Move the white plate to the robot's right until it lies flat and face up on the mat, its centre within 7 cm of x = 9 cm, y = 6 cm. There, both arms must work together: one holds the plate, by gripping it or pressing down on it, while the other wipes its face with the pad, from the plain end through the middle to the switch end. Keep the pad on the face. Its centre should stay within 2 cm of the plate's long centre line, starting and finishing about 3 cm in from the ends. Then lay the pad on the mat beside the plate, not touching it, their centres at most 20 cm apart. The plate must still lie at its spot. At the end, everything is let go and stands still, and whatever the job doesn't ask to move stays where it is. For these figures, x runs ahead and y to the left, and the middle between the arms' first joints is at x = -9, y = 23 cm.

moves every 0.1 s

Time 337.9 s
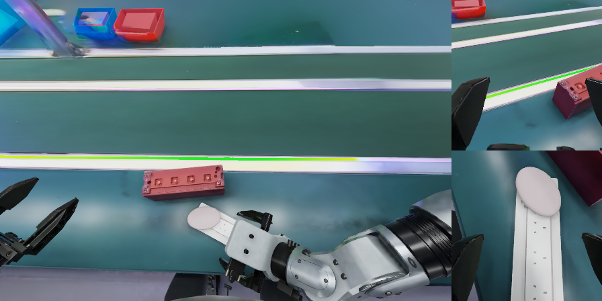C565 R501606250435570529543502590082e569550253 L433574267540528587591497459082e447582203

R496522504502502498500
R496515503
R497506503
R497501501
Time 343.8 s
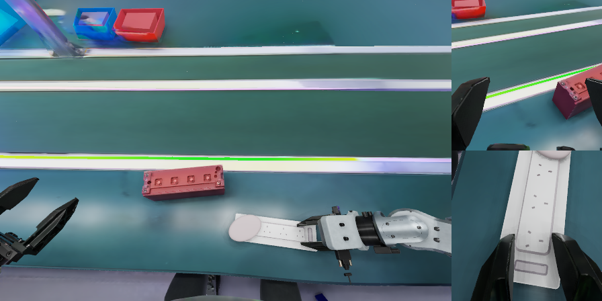C565 R539614250429570496497502600029e580540237 L433574267540528587591497460082e447582203

hold
hold
R500495500500499500540
R500489500500499500540
R491488501500501501539
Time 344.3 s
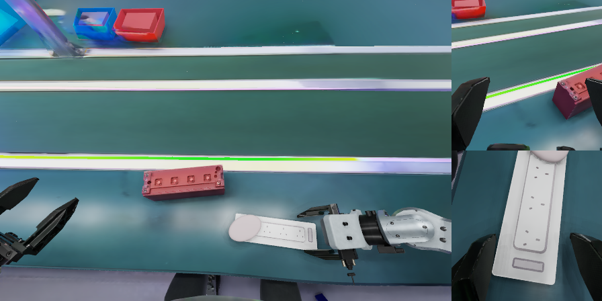C565 R539612251429571497497501600067e580538236 L433574267540528587591497460082e447582203

R482491501500504501520
R472490502500508501509
R468487504500513500500
R471493502500512500500
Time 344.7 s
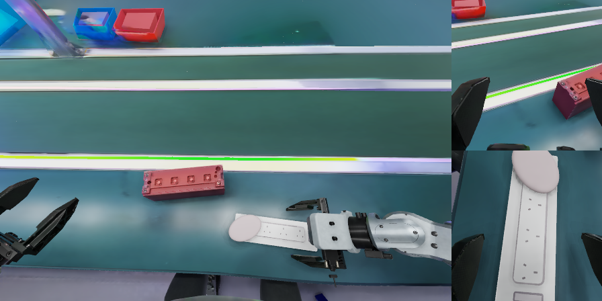C565 R532609251429570503504501600081e581536235 L433574267540528587591497460082e447582203

R475501501499509500500
R484507501500505500500
R488508501
R494505501
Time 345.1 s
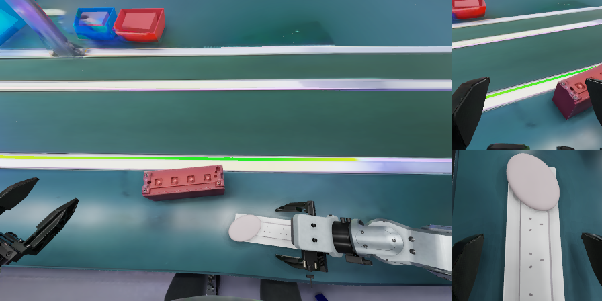C565 R526611251429570508512501599081e580538237 L433574267540528587591497460082e447582203

R496502502
R498500502
R497500501
R497499501
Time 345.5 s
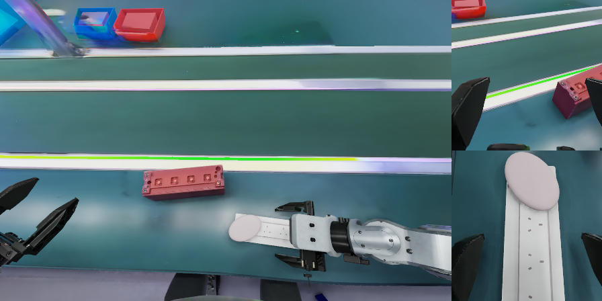C565 R526611252430570509513500599081e580538238 L433574267540528587591497460082e447582203

R497499501
R498499501
R498499500
hold
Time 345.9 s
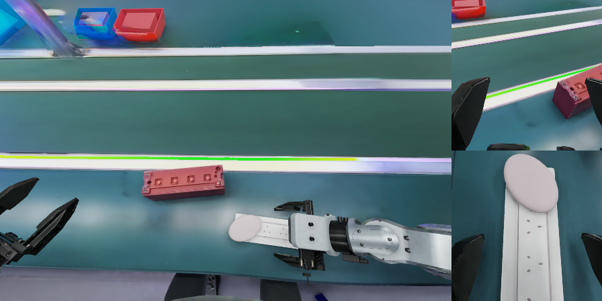C565 R525611252429570509513500599081e580538238 L433574267540528587591497460082e447582203

hold
hold
hold
R500507500
R500514499
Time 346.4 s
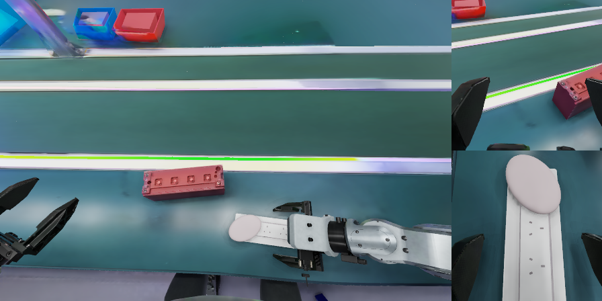C565 R525612251429570508512501599081e580539239 L433574267540528587591497460082e447582203

R501517500500500500493
R502515502501500499493
R502511502501500499495
R502508501
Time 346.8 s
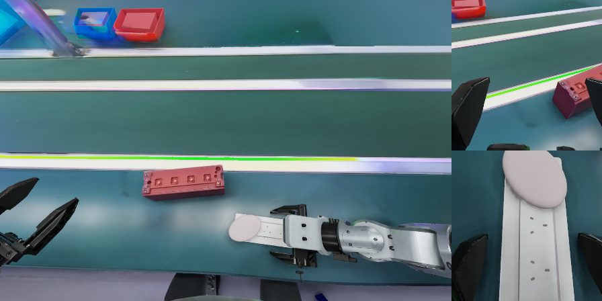C565 R524616252428569508513501599075e579543241 L433574267540528587591497460082e447582203

R503506500500500499460
R504506499500500498460
R504505497499499498468
R504505496499499498474
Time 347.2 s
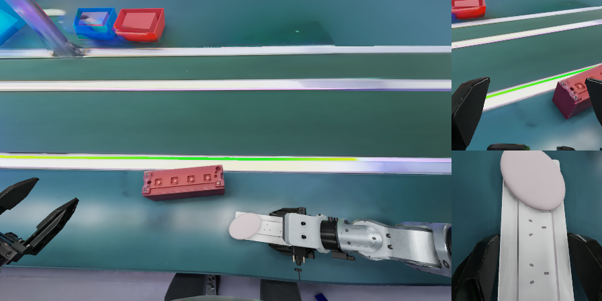C565 R524616253428568510514500599055e578544241 L433574267540528587591497460082e447582203

R505505496499499498474
R505505496499499497474
R504505496
R504505496
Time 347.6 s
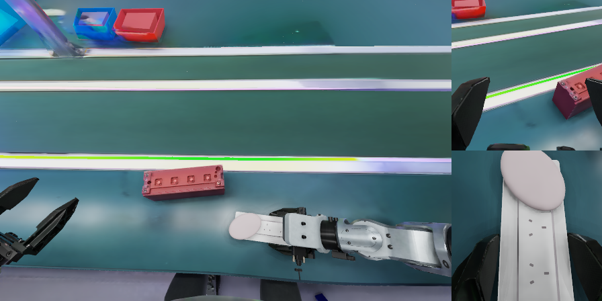C565 R524616253428568510514500599055e578544241 L433574267540528587591497460082e447582203

R504504497
R504504497
R504504497
R504504497
R503504497
R503504497
R503495498
R503486499499498498490
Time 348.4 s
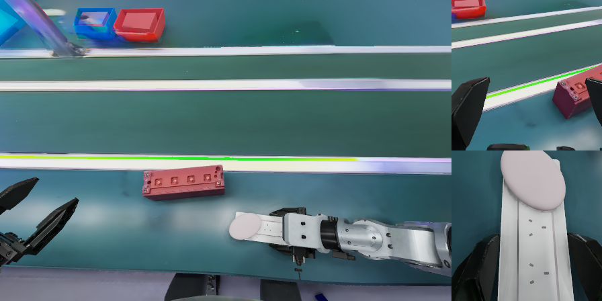C565 R525616253429570509513500599055e579543240 L433574267540528587591497460082e447582203

R519484499499493499490
R531484500500488502490
R536493500501487503490
R534499501501489502490
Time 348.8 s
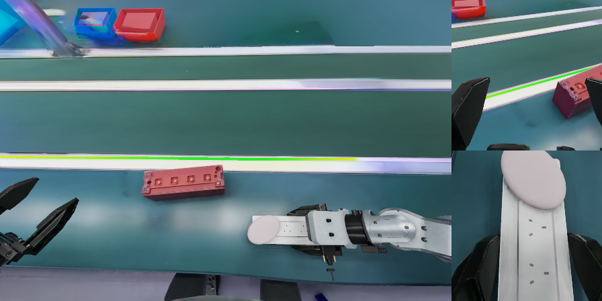C565 R534613252430571501503501600055e580539237 L433574267540528587591497460082e447582203

R524505501501494502490
R517508502502497502490
R509508503
R505507504
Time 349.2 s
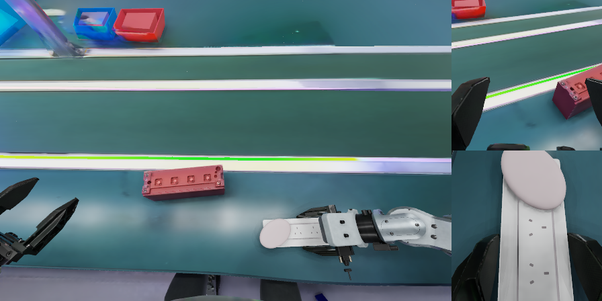C565 R540616251428569496497502600055e580542238 L433574267540528587591497460082e447582203

R503506504
R503506503
R502505502
R502505502
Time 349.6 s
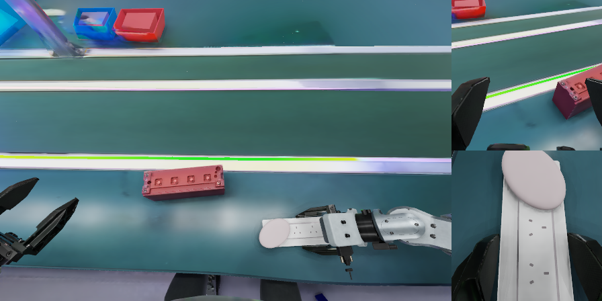C565 R540616252426568496496501600055e579544239 L433574267540528587591497460082e447582203

R502505502
R502505501
R502505501e501502496
R502505501
R502504502
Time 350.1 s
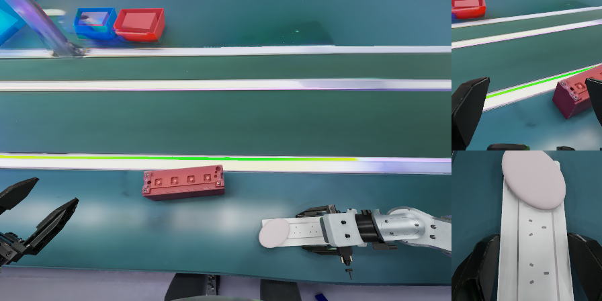C565 R540616252426567497496500600055e580544238 L433574267540528587591497460082e447582203

R503505502500501497490
R503505501500501497490
R503502501500501497518 L510502498499503500500
R503499501500501497518 L520505497499505501500
